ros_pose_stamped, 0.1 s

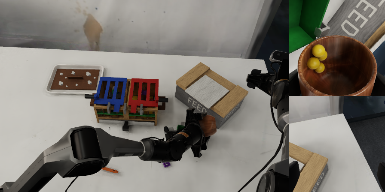R 387 -415 273, 78 -24 -57, -29 -96 0, 98. L 333 -238 88, 70 -59 -41, 63 24 74, 76. Camera -152 -69 821, 63 5 -77, 8 -100 0
right_pose: {position: {x: 0.3873, y: -0.4150, z: 0.2732}, orientation: {x: 0.877, y: -0.131, z: 0.457, w: 0.068}}
right_gripper: {position: 0.0985}
left_pose: {position: {x: 0.3325, y: -0.2377, z: 0.0878}, orientation: {x: 0.613, y: 0.571, z: 0.066, w: 0.541}}
left_gripper: {position: 0.0760}

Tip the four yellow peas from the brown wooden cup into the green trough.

right_pose: {position: {x: 0.3873, y: -0.4150, z: 0.2732}, orientation: {x: 0.877, y: -0.131, z: 0.457, w: 0.067}}
right_gripper: {position: 0.0994}
left_pose: {position: {x: 0.3347, y: -0.2328, z: 0.0920}, orientation: {x: 0.573, y: 0.611, z: 0.028, w: 0.545}}
left_gripper: {position: 0.0345}
